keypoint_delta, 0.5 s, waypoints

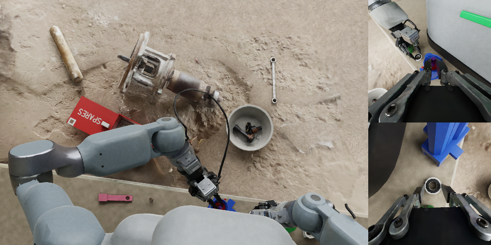R 237 1431 -14, -34 94 -4, -13 0 99, 45. L 106 1296 17, 51 59 -63, -78 1 -63, 12. Camera 1551, 0 98 21, 100 0 0

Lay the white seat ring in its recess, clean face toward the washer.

R500500500494500545506500456 L502501500509499507491499492
